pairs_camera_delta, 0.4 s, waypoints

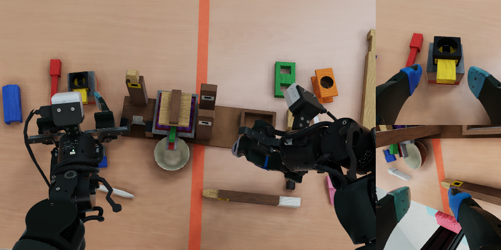R 93 45 818, -58 10 81, 77 37 52, 38. L -185 -43 908, -10 -75 66, 99 -10 4, 51. Camera 914, 0 -29 -96

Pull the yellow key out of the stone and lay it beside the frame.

R: position x=+0 y=+0 z=+0 grip=-1 | L: position x=+1 y=-2 z=+3 rotation rx=-0.8 ry=+0.4 rz=-0.1 grip=-51
